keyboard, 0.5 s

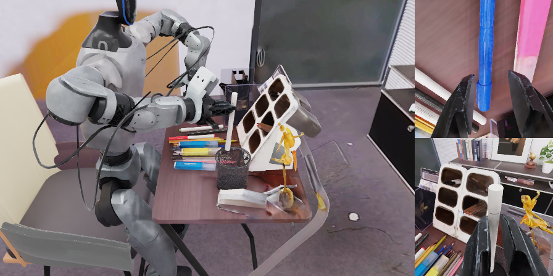R 49 407 720, 83 22 51, 52 4 -85, 10. L -41 615 1074, -1 100 2, 53 -1 85, 29. Camera 654, 0 57 82, 100 1 0

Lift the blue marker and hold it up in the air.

R> f1 s1 x10 L> s1 x1
